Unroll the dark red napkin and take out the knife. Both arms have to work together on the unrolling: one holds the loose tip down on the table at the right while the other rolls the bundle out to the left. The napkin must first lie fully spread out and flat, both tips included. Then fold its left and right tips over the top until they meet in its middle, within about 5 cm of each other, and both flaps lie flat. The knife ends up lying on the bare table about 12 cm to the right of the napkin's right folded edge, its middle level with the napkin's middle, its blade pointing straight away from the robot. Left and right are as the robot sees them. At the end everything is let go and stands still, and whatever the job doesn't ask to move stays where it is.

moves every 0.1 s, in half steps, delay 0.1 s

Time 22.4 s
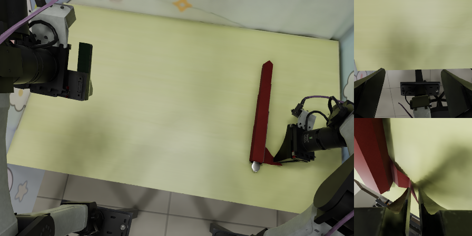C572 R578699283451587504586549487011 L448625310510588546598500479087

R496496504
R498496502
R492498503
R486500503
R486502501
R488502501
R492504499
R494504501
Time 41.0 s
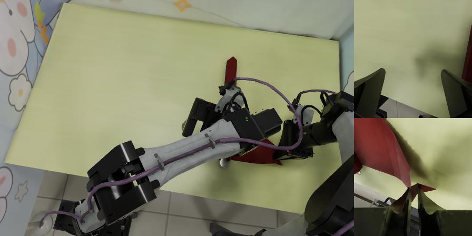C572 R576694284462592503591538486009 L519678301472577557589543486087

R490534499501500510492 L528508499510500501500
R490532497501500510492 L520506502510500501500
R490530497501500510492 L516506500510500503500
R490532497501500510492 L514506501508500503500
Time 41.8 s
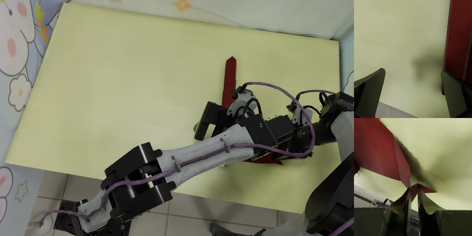C572 R576696284462592503591538487009 L527680301474576559591540487087

R489528495501500510492 L496500500507500505500
R490522497501500510492 L494500501507500505500
R492512497501498508492 L494500501507500505500
R494504497 L494500501507500505500
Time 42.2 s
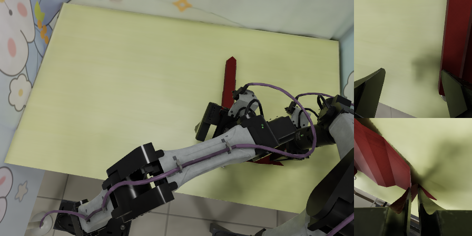C572 R575699284459591504590541486009 L527680301474576560591540487087

R496502496 L494500501505500506500
R496502496 L496502498503502506500
R496502496 L494504499
R498502496 L494504499
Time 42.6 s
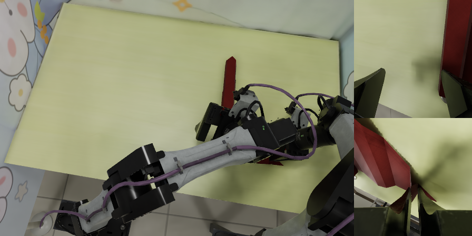C572 R575699284458591504590542487009 L527680301474574562590542488087

R498502496 L494502499
R498502496 L494504499
R498502496 L496504498
R498502496 L496504498
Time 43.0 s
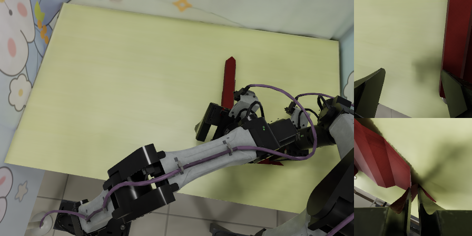C572 R575699284458590504590543487009 L527680301473574562590543488087

L496504498
L498502498
L498502498
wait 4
L527504493503502494500
L557508488505502487500
L579520486505502487500
L588518491507500485500
L570510497505496487500
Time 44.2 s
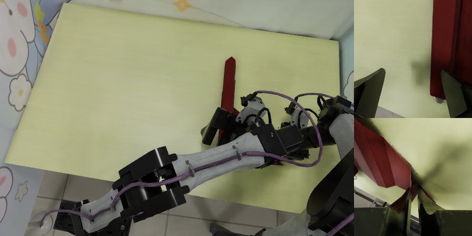C572 R575699284458590504590543487009 L534684299475574563589543485087

L538512500505494489500
L519514504505494489500
L511518505505494489500
L513518505505496489500
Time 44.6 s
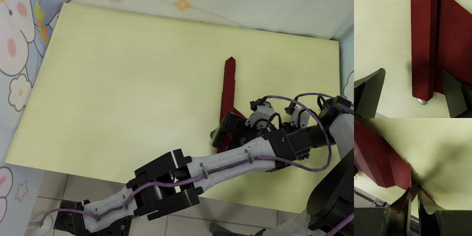C572 R575699284458590504590543487009 L538688298475574563589543485087

L517516506505496487500
L519516508505496487500
L517516508505496487500
L517514506505496487500
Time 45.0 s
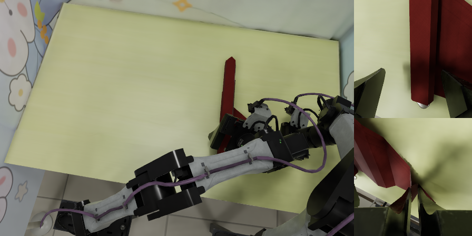C572 R575699284458590504590543487009 L538691298475574563589543485087

L515516507505496489500
L517516508505496487500
L517514508505496487500
L517512508505496489500
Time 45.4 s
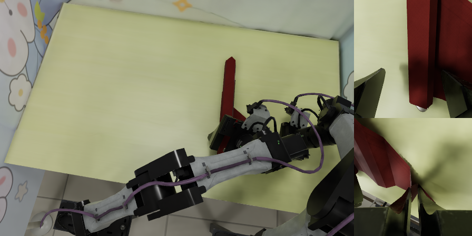C572 R575699284458590504590543487009 L538693298475574563589543485087

L515512509505496489500
L515512509503496488500
L515512509503496488500
L515512507503496488500
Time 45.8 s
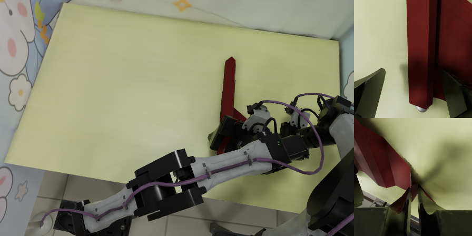C572 R575699284458590504590543487009 L538693298475573564589543485087

L515512507501494488500
L513512507501494488500
L515512507501494488500
L515512509501494488500
L515512509501494488500
L515512509501494488500
L515512507501494488500
L515512507501494488500
L511498509502494496500
L507486509502494504500
L497490510504494504500
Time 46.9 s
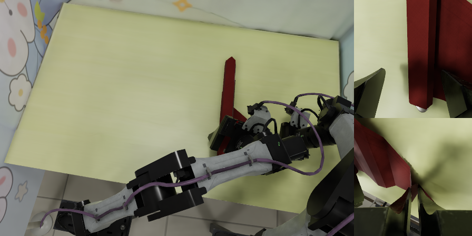C572 R575699284458590504590543488009 L538693298475572564589544485087

L487494511504494500500
L475496511504496498500
L467496511504496498500
L463496508
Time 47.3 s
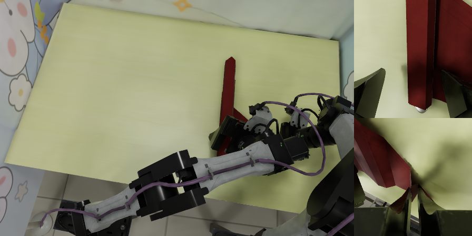C572 R575699284458590504590543488009 L538693298474571566588545486087

L461496510
L467490509496494498500
L469484509494494501500
L469476511492494501500
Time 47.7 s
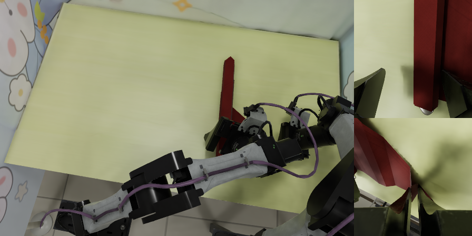C572 R575699284457590504590543488009 L535693298475570567588545487087

L467468511492494501500
L459462512490494501500
L455456513490494501500
L451452513492494501500
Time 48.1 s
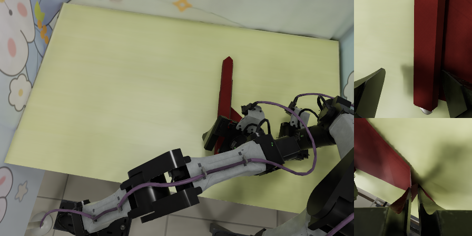C572 R574699284456590505589544488009 L533692298474571565589545487087

R506502497 L449452513492496501500
R510502499497500492492 L451452513494496503500
R514500499499500490492 L455454513496498502500
R518500500499500488492 L455460515496498504500
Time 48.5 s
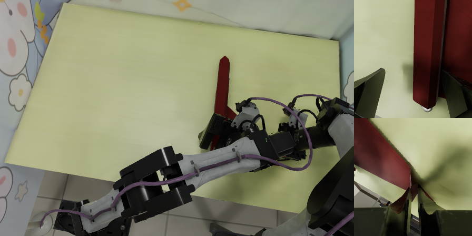C572 R572699284452588505587548487009 L530691298474573563590543487087

R518502500499500488492 L451464515495498507500
R516500500499500488492 L447468515495496507500
R516500500499500488492 L443470516493496509500
R516500500499500488492 L445470516495496511500
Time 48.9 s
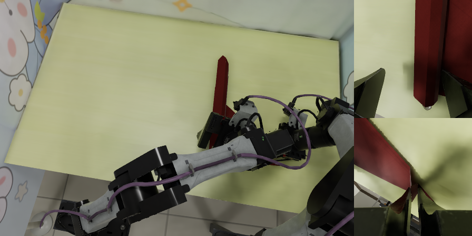C572 R572699284453588505587548487009 L529690299476575562591540487087

R516500500499500490492 L447472515495498513500
R518500500499500490492 L449474513497498512500
R516500500499500490492 L451474513497498512500
R516500500499500490492 L451474515497498512500
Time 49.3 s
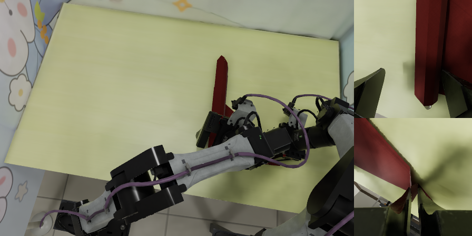C572 R572699284453588505587547487009 L527690299475575561590541487087

R516500500499500490492 L473468515
R516500500499498490492 L489468511
R516500500499498490492 L495474507
R516500500499500490492 L504484504
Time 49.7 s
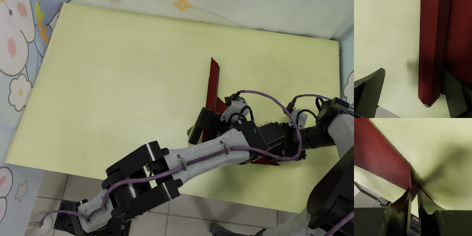C572 R572699284453588505587547487009 L522687300470575559588546487087

R516500500499498490492 L508494501
R516500500499498490492 L510502499
R516500500499498490492 L510504499
R516500500499498490492 L510504499
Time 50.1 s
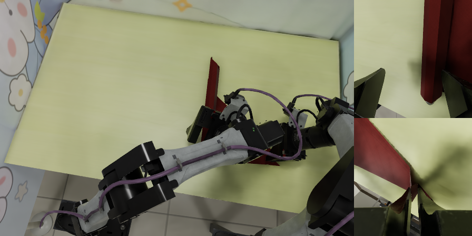C572 R572699284453588505587547486009 L521686301470574560588546487087

R516500500499498490492 L510504499
R516500500499498490492 L508502499
R516500500499498490492 L508504501
R516500500499498490492 L506502501
R516500500499498490492 L506502501
R516500500499498490492 L504502500
R516500500499498490492
R516500500499498490492
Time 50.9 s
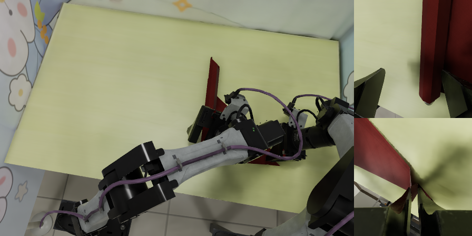C572 R572699284453588505587547486009 L522686301471574560588545487087

R516500500499498490492
R516500500499498490492
R516500500499500490492 L516504498503500508500
R516500500499500490492 L530506497506500516500
R516500500499498490492 L530518499506500516500
R516500500499498490492 L513540493502502518500
R516500500499498490492 L487548489498500518500
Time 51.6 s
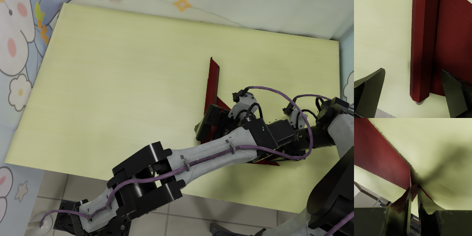C572 R572699284453588505587547486009 L528685302472573562589544489087

R516500500499498490492 L481546496500500516500
R516500500499498490492 L474540497497500514500
R516500500499498490492 L470538499497498512500
R516500500499498490492 L470528503497498510500
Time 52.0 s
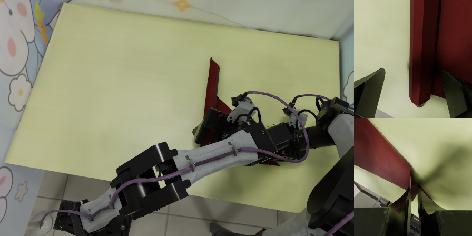C572 R572699284453588505587547486009 L525689301469572561587548488087

R516500500499498490492 L474518505497498506500
R516500500499498490492 L473512507496498504500
R518500500499498490492 L471506509
R516500500499498490492 L475492509
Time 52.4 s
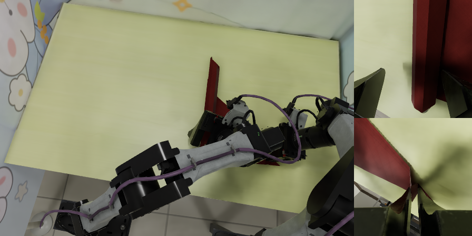C572 R572699284453588505587547486009 L522692300466572560586550488087

R516500500499498490492 L477484506496500504500
R516500500499498490492 L481476506494500505500
R516500500499498490492 L478470504494500505500
R516500500499498490492 L470464503492500505500
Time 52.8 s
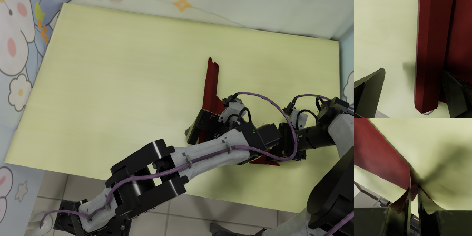C572 R572699284453588505587547486009 L520691301466572560586549490087

R516500500499498490492 L464458502490500505500
R518500500501498490492 L458464500489500507500
R516500500501498490492 L453476497489500509500
R516500500501498490492 L453488493487500509500
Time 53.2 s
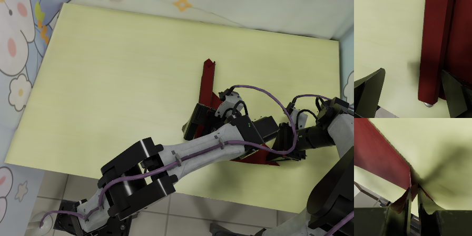C572 R572699284453588504587547486009 L518686303466573560588548491087

R516500500501498490492 L463494492487502509500
R516500500501498490492 L469494493489502507500
R516500500501498490492 L471494493489502507500
R516500500501498490492 L469496493489502507500
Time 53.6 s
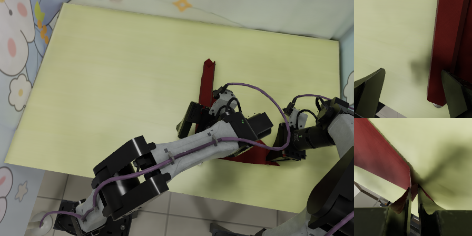C572 R572699284453588504587547486009 L514686303465574558587549491087

R516500500501498490492 L469496495488500505500
R516500500501498490492 L472496497490500505500
R516500500501498490492 L479496496490502503500
R516500500501498490492 L485496495492502503500
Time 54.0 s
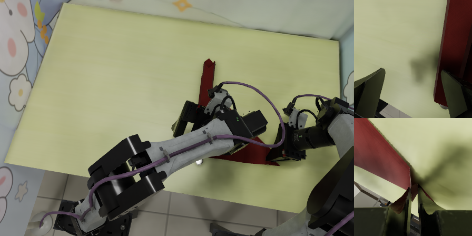C572 R572699284453588504587547486009 L510685303463574556586550491087

R516500500501498490492 L491496493492504503500
R516500500501498490492 L493496495494502503500
R516500500501498490492 L493496495494502503500
R516500500501498490492 L493496495494502503500
R516500500501498490492 L493496495494502503500
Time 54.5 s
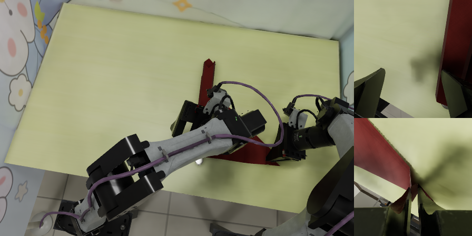C572 R572699284453588504587547486009 L510685303463575555586550490087

R516500500501498490492 L494496497
R516500500501498490492 L494498497
R516500500501498490492 L494498497
R516500500501498490492 L496498498
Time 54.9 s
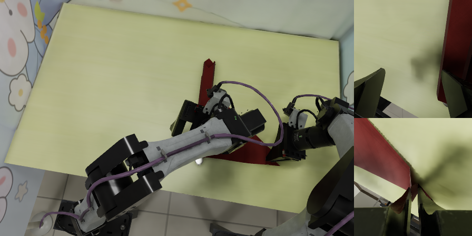C572 R572699284453588504587547486009 L509685303463575554586550488087

R516500500501498490492
R516500500501498490492
R516500500501498490492
R516500500501498490492
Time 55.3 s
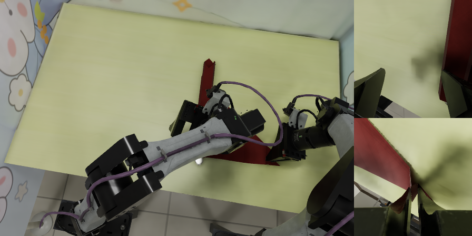C572 R572699284453588504587547486009 L509685303462575554585551488087

R516500500501498490492
R516500500501498490492 L528496497504502498500
R516500500501498490492 L554492495508504497500
R516500500501498490492 L580504492512506497500
R516500500501498490492 L595528486514508499500
R516500500501498490492 L565558485511504507500
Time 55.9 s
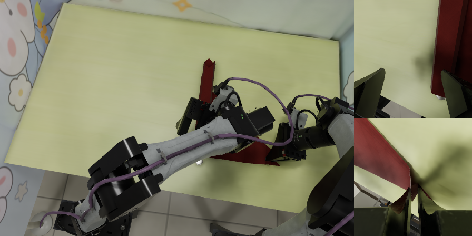C572 R572699284453588504587547486009 L516681303467576557587547487087

R516500500501498490492 L533568491509500509500
R516500500501498490492 L506558501507496507500
R516500500501498490492 L503548508508496503500
R516500500501498490492 L489544509506496503500
